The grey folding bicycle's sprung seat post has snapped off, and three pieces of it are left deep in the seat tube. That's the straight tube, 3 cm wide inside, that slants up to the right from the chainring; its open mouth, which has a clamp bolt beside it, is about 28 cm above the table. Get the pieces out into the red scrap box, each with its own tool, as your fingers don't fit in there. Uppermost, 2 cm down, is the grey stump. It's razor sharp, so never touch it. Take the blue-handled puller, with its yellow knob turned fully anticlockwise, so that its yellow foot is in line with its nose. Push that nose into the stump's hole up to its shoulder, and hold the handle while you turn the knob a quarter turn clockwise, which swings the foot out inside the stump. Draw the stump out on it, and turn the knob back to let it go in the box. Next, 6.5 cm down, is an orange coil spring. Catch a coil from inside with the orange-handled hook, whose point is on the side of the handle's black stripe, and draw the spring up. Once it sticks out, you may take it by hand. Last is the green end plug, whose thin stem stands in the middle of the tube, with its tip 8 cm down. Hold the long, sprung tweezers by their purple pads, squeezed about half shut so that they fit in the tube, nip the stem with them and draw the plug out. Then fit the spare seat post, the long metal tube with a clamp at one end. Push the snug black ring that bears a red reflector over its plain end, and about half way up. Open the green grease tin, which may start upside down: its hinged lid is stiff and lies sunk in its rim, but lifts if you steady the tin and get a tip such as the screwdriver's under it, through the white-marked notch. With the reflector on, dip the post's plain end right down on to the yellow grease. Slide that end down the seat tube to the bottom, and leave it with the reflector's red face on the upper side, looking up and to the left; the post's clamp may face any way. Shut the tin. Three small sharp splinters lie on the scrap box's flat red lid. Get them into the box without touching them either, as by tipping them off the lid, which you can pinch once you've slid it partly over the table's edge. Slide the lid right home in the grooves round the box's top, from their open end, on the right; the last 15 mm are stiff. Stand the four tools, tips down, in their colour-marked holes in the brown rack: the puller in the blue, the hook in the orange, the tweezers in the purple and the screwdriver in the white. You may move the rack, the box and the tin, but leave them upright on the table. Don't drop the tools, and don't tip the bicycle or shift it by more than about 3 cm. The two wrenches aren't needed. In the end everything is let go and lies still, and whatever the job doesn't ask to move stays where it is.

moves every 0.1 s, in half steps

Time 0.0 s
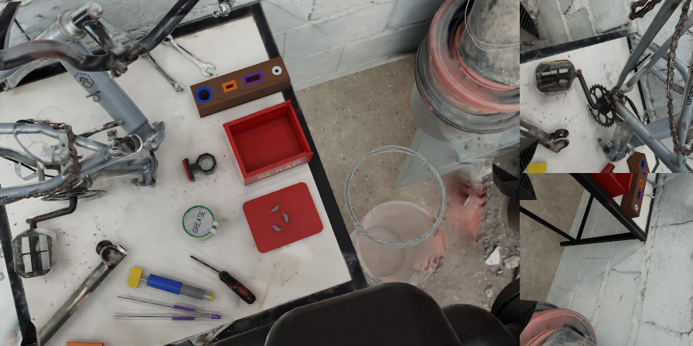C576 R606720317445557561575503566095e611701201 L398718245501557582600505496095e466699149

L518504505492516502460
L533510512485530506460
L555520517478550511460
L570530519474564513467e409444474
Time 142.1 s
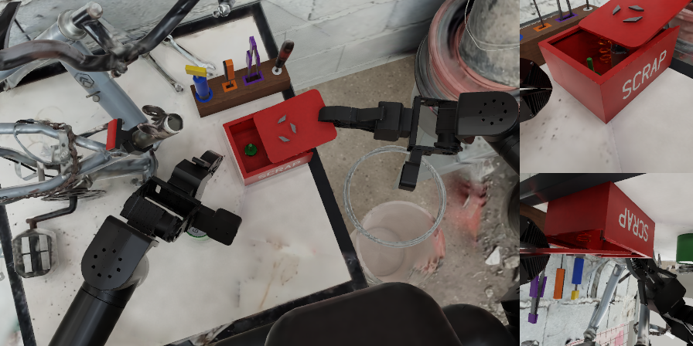C576 R529738337403518516481402494004e627690270 L479750319534571562466571438000e424700203

R490460494512500470497
R488458493514500471497
R486460492514498471497
R482460492514498471497
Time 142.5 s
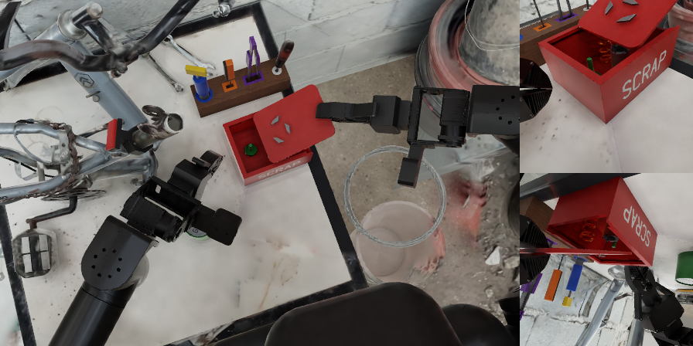C576 R527731336409538519460410485004e633684268 L479750319534571562466571438000e424700203

R480460491514498471497
R482464492511498476497
R482466492510498478497e499496506
R487476495507500488497e496502502
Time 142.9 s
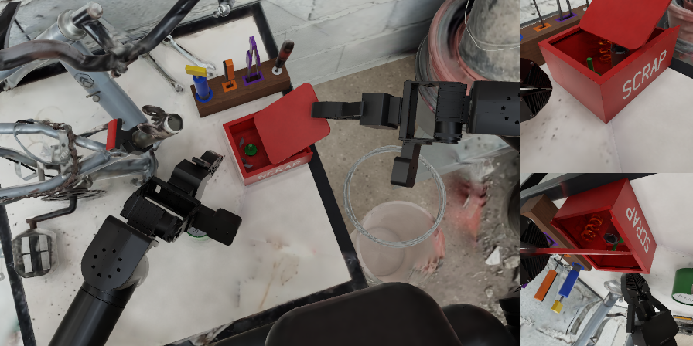C576 R524726335417552522444420479004e635681269 L479750319534571562466571438000e424700203

R492484498
R497496501
R499496502
R499496502
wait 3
R518508508495500513497
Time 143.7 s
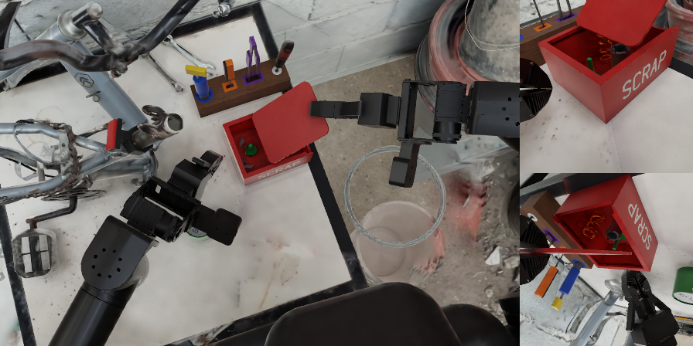C576 R524724335416550521446418479004e635681269 L479750319534571562466571438000e424700203

R540520515491500525497
R571544529485502531497
R584550531481502538497
R586560535481502538497
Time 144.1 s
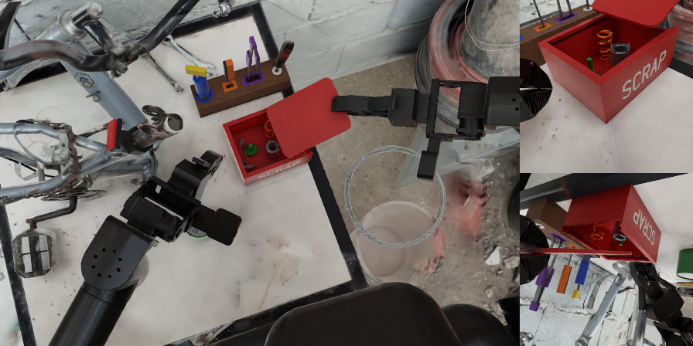C576 R536730339405528516470406487004e633683269 L479750319534571562466571438000e424700203

R582562535482502536497
R577562534482504536497
R576562536483504534497
R556554527487502523497
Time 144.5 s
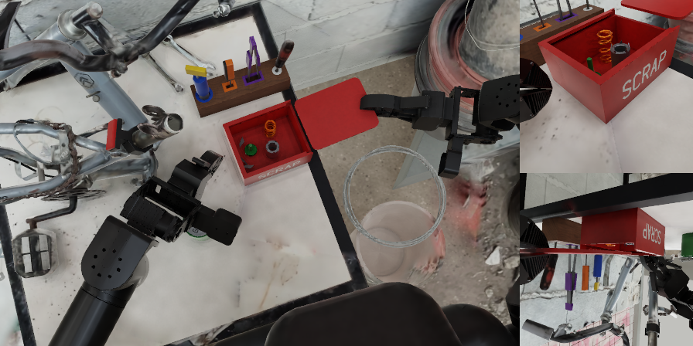C576 R551741345401504515495400497004e621688278 L479750319534571562466571438000e424700203

R537542523492502514497
R507522508495502504497
R483512497
R488500493
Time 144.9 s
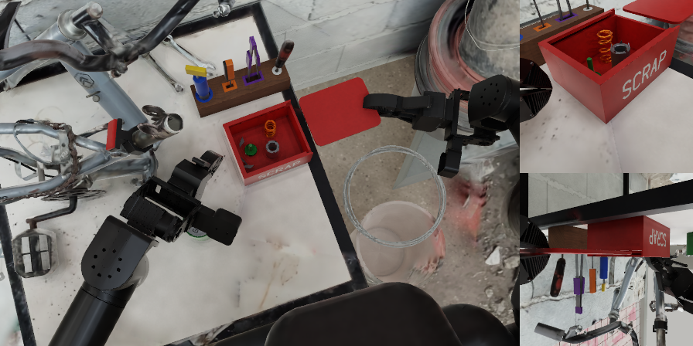C576 R552745346401501516499400500004e614689284 L479750319534571562466571438000e424700203

R494500494
R499500497
hold
hold
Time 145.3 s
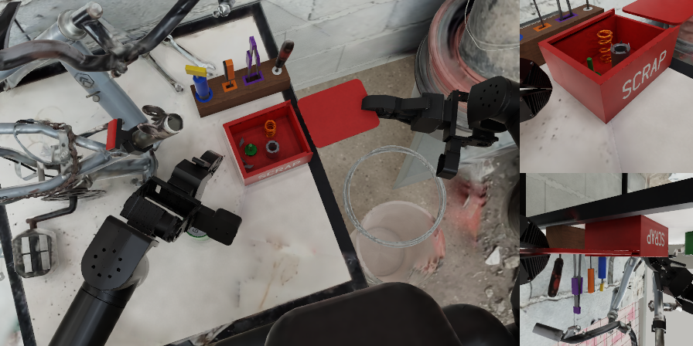C576 R552745346401501516499400500004e614689283 L479750319534571562466571438000e424700203

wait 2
R489502496 L510506503
R479502493 L520512509
R474500490 L525512509
R476500489 L522510510
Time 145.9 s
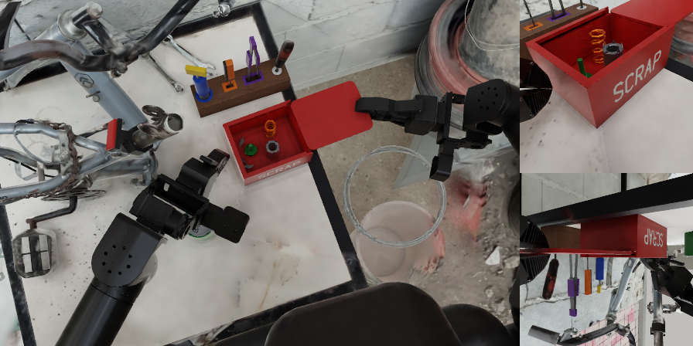C576 R548746344401502516498400500004e615691281 L482752321534571562466571438000e426702204

R476500489 L513506505
R476502489 L503504502
R474502490
R468502487
